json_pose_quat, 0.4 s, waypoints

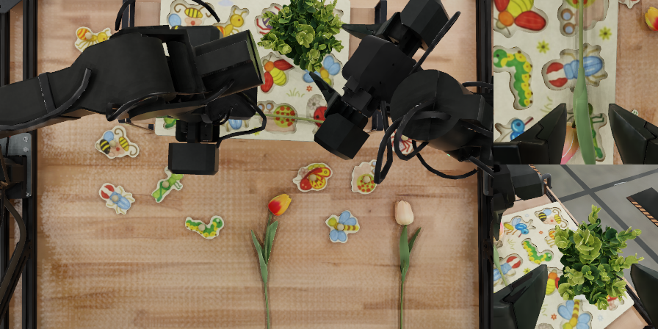R 139 -92 330, 56 60 -58, 80 -56 20, 61. L 91 66 218, -2 -19 -98, -100 4 1, 31. Camera 3 5 871, 1 1 -100, 0 -100 -1
{"right": {"position": [0.139, -0.092, 0.330], "rotation": [0.130, -0.765, -0.451, -0.441], "gripper": 0.061}, "left": {"position": [0.091, 0.066, 0.218], "rotation": [0.072, 0.690, -0.717, 0.064], "gripper": 0.031}}

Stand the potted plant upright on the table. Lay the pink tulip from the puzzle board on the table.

{"right": {"position": [0.166, -0.065, 0.308], "rotation": [0.131, -0.765, -0.449, -0.443], "gripper": 0.060}, "left": {"position": [0.094, 0.051, 0.174], "rotation": [0.078, 0.689, -0.717, 0.069], "gripper": 0.030}}
